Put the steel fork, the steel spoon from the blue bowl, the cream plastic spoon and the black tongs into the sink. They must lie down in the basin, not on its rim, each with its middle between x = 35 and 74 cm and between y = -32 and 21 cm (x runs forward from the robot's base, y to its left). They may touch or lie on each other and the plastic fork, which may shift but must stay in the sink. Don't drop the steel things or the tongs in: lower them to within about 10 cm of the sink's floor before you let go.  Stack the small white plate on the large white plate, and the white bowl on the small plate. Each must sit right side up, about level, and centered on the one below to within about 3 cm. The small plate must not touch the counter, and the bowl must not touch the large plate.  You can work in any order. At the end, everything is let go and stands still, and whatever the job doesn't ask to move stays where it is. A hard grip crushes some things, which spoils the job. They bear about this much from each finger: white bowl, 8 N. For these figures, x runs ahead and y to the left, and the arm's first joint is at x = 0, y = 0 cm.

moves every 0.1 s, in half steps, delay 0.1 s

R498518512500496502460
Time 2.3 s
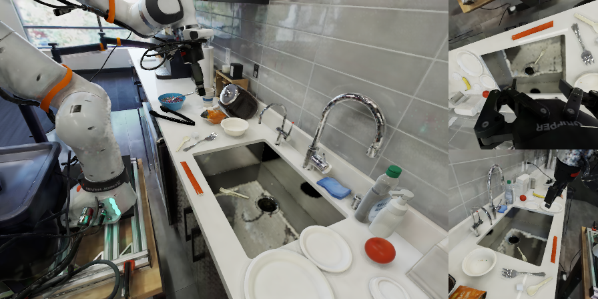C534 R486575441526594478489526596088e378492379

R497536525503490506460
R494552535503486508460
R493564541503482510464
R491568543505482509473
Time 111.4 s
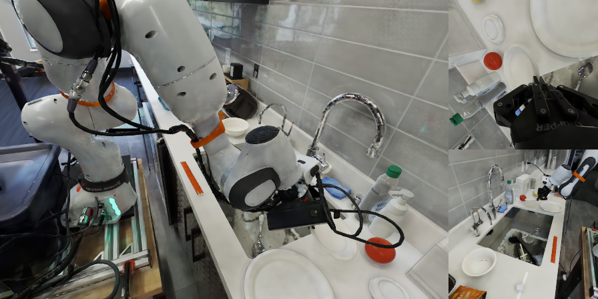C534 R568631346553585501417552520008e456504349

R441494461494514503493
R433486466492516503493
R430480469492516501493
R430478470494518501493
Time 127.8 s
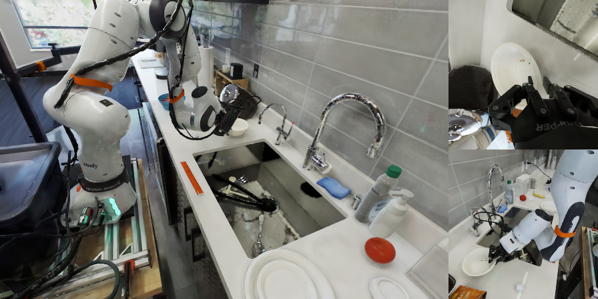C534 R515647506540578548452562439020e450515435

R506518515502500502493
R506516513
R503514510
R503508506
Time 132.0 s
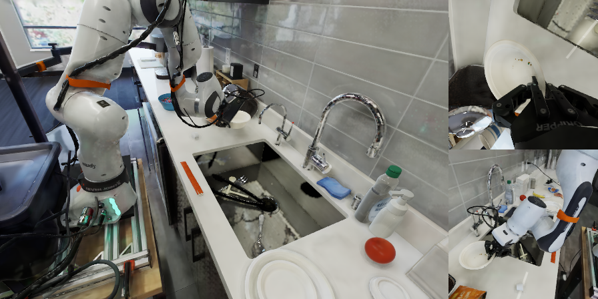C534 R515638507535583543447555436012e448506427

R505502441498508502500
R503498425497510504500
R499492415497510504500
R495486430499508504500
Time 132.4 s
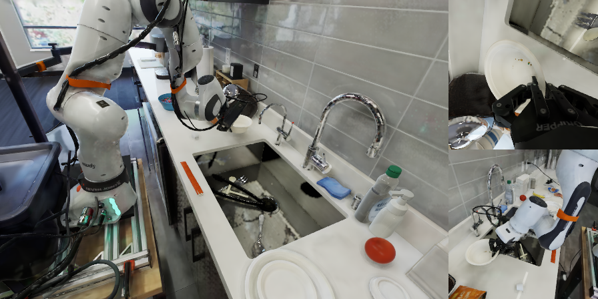C534 R517641498536585539443553437012e449506425

R496482420499510504500
R495482414499510504500
R495482428499508504500
R496484420499510504500
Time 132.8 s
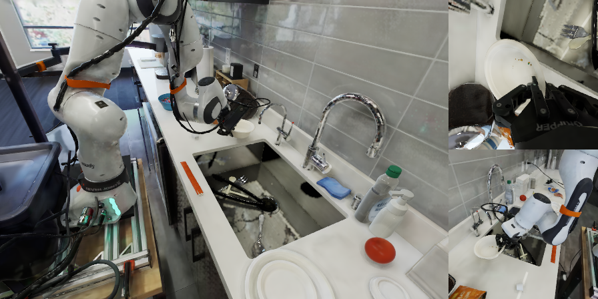C534 R519642487536587535439550439012e449503422

R499484415499510504500
R497484430499508504500
R498484424499508504500
R502482417497508504500
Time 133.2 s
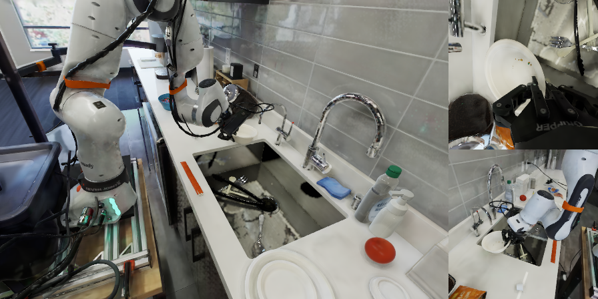C534 R520642476537588531434548442012e450501417

R498484432499506504500
R500484423499508504500
R504484417499510504500
R500484434498508502500
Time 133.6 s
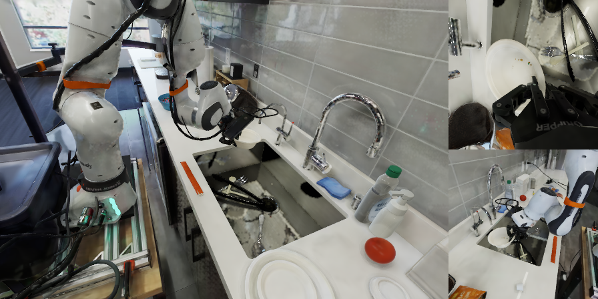C534 R523642466537589528430546446012e451500413

R503484427500512502500
R504482423500514502500
R502482437502512502500
R507482429502514502500
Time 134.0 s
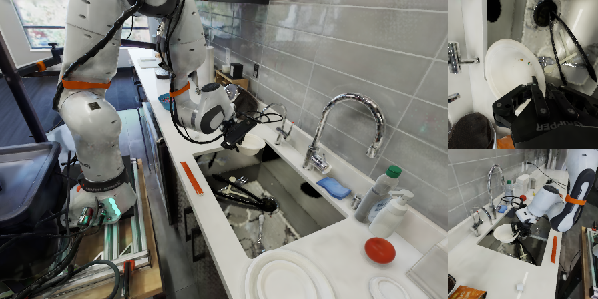C534 R525642455538590524426545450012e451498410

R511482424504516500500
R506482439504512500500
R512482434504514500500
R513482430504516500500
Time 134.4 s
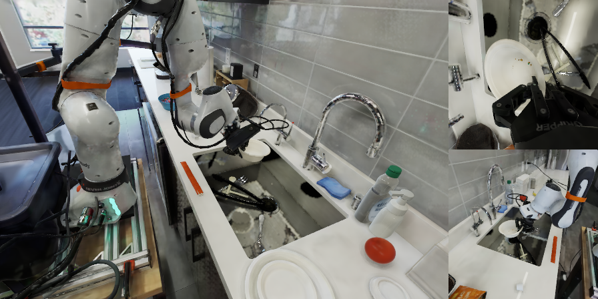C534 R528643444539590520422544456012e452498407

R511482444504512500500
R514482436504514500500
R518482431506516499500
R511482444506514499500
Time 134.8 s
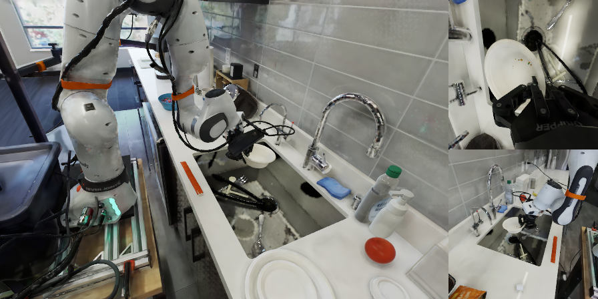C534 R532643434540590516419544462012e454497404

R516482437506516499500
R518482433506518499500
R512482448506514499500
R515482440506516499500
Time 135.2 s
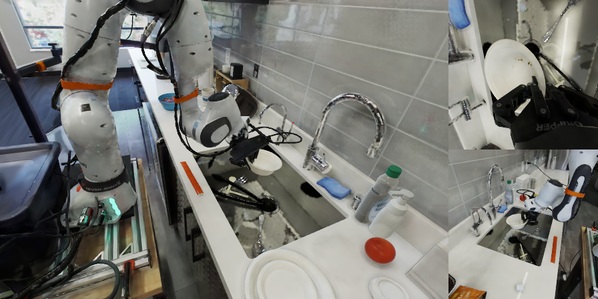C534 R536643424542590513416543469012e455497400

R518482433504516500500
R514482448504514500500
R517482439504516500500
R518482433504518500500
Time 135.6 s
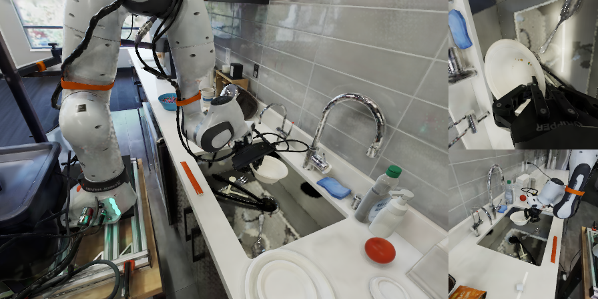C534 R539642414542590510413544476012e456497397

R513482446504514500500
R516482437504516500500
R517482429504518500500
R515484446504514500500
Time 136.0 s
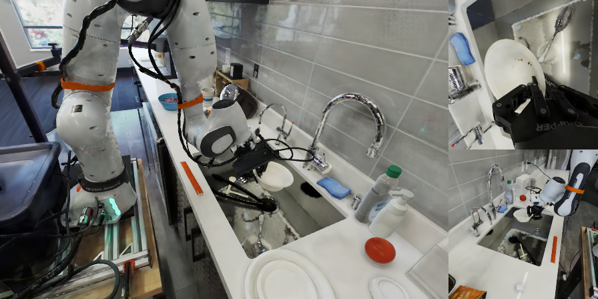C534 R541642404543590507412544483012e457497393

R514484438502516500500
R514484432502518498500
R511484446502516500500
R510486436502518498500
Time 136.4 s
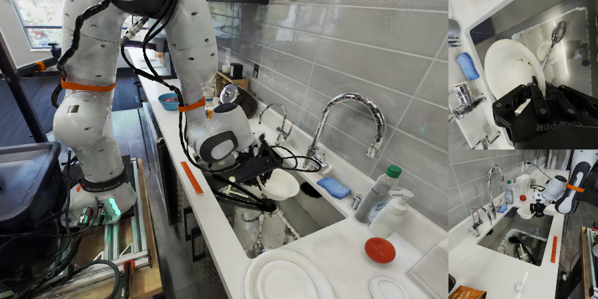C534 R543642393544590503411544490012e458497390

R509486428502520498500
R507486441502516498500
R506488433503518496500
R505488427503520496500
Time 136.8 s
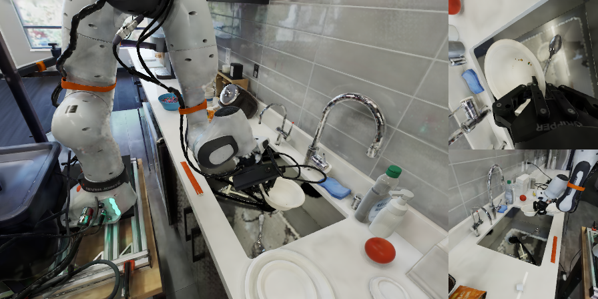C534 R544641383544590499410544497012e458497388

R505488441503516496500
R504488435503516494500
R501488429503518492500
R501490443503516494500
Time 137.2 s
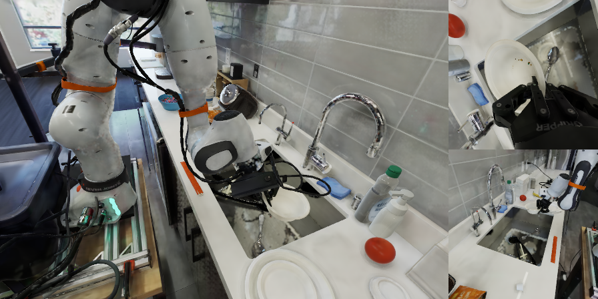C534 R544640372545589495411546504012e458497385

R496494436503518494500
R493494430503520494500
R493496444503516494500
R490496435503518494500
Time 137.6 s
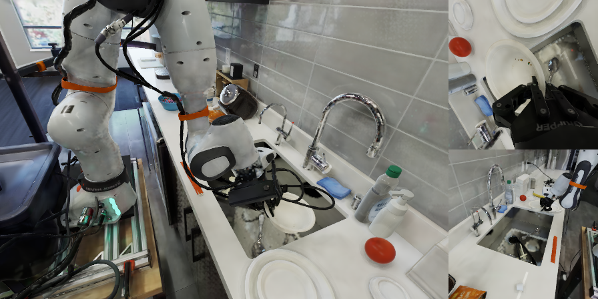C534 R544639361546588490413547511012e459497383

R487494429505520493500
R489494443505516493500
R488494435503518494500
R487494429503520492500
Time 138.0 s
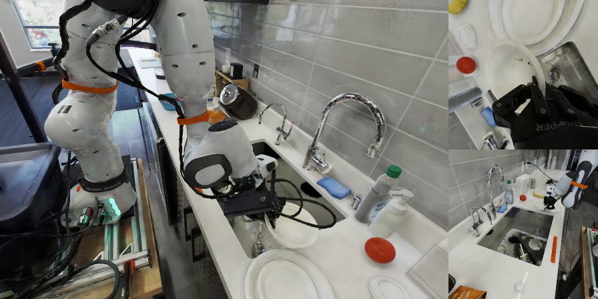C534 R542639351546587486414548519012e459498380

R491496447503516494500
R490496439503518494500
R489496431503520494500
R495494442503516494500
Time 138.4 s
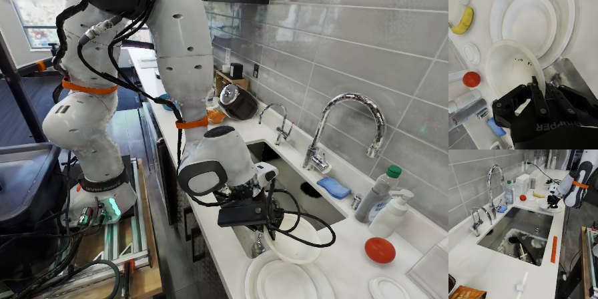C534 R540639341546587482417549526012e460498377

R496494432503518492500
R499494430503518492500
R500496439503516492500
R501506445501512494500
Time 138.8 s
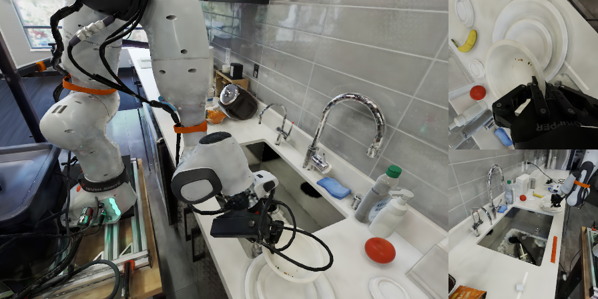C534 R538638331546586478420551533012e460499374

R502514455501508494500
R503520463503508494500
R504522467503506494500
R505518475503504494500
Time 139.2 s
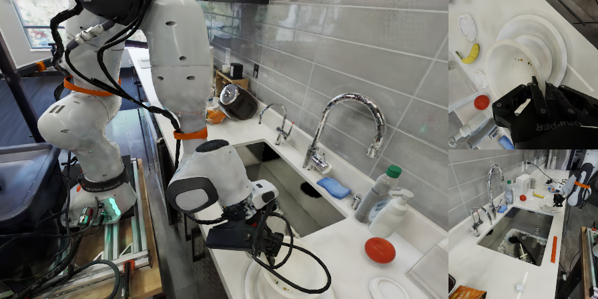C534 R536641324546585475423552536012e462501372

R508518485503502496500
R509518495
R510518501503500496500
R510518503503498496500
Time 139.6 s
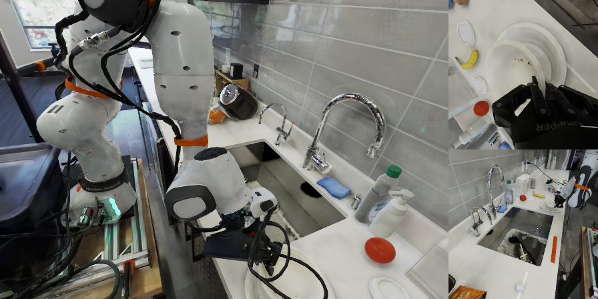C534 R535643321545585474423552537012e465503370

R510520501503498496500e515518476
R510516501503500496500e511514474
R510508499503500496500
R510502497
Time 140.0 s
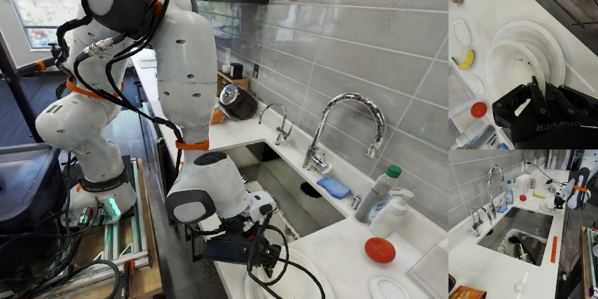C534 R535646322545586475423552538012e467505369

R510498499
R510496499
R510496501
R508496499
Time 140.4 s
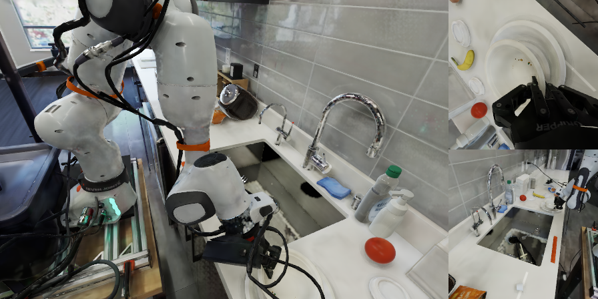C534 R536646322546585476424552538012e467505368

R506498497
hold
hold
hold
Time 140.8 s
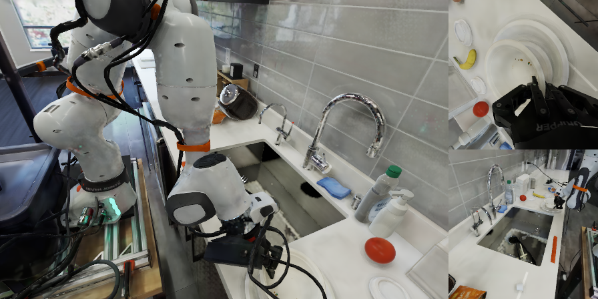C534 R537646321547585476424553538012e467505367

hold
hold
R500500502500500500514
R500500502500500500514
R500500502500500500512
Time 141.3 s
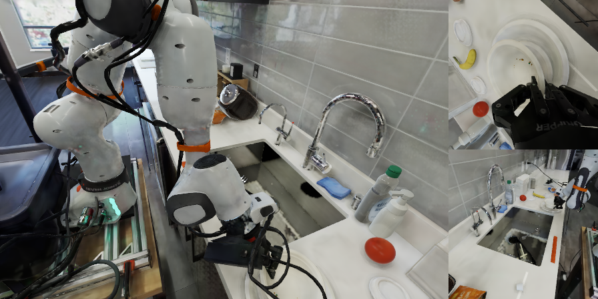C534 R537646321547585476424553538023e467505367

hold
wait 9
R486480504
R477462509
R466442514
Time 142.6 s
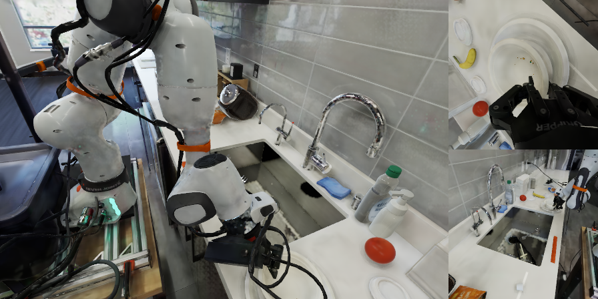C534 R537645321547585476424553537027e465504368

R456428522
R451410526502500502534
R447398527502500502534
R447382527502500504531
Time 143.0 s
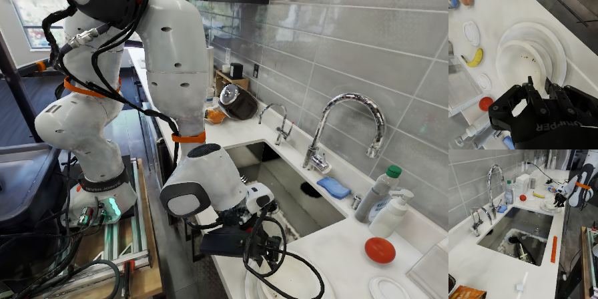C534 R534636323549583475425555537038e457498370

R449372527503500506522
R455402526503500506514
R461436529505498505505
R467472528507498505500
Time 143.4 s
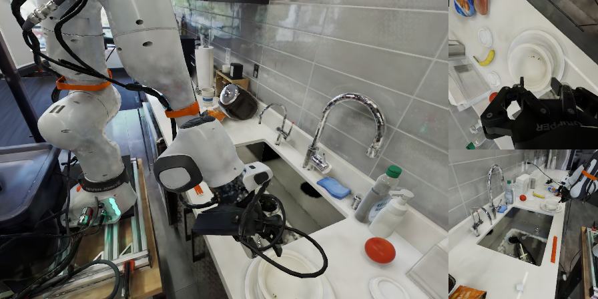C534 R532621324549583474426556537061e443490373

R470492518505498505500
R475500511505498505500
R479498509503498506500
R485494506
